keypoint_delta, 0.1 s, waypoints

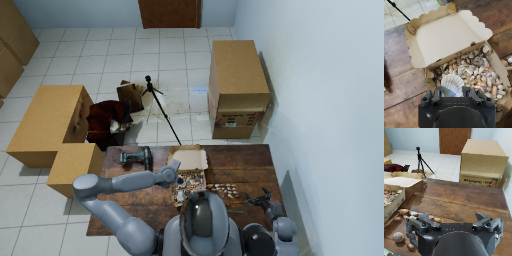R 359 1225 401, -23 57 79, 96 0 28, 103. L -78 1270 473, 12 96 27, 92 -1 -39, 45. Camera 1393, 0 83 56, 100 -1 0

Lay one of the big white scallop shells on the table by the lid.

L482501499476500509521499490
